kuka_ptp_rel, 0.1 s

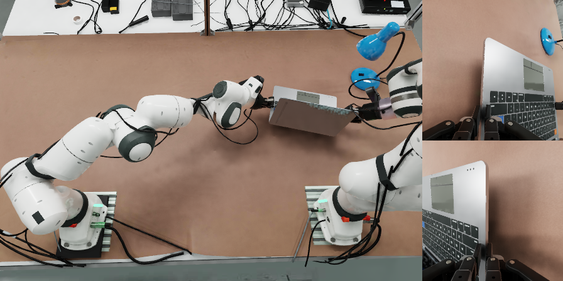R joints -15 14 -16 -145 59 122 -67, 385 -595 72, 18 67 -72, -16 -70 -70, 11. L joints -50 72 -18 -58 -13 173 -32, 455 -294 76, 21 -71 -67, -17 -70 69, 11. Camera -157 -4 1112, 39 -1 -92, -2 -100 0

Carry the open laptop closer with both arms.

R: PTP_REL {A1 0.07, A2 0.03, A3 -0.02, A4 0.04, A5 -0.02, A6 0.00, A7 0.10}
R: GRIP(0.0)
L: PTP_REL {A1 -0.01, A2 0.00, A3 -0.01, A4 -0.03, A5 0.05, A6 0.02, A7 -0.09}
L: GRIP(0.0)
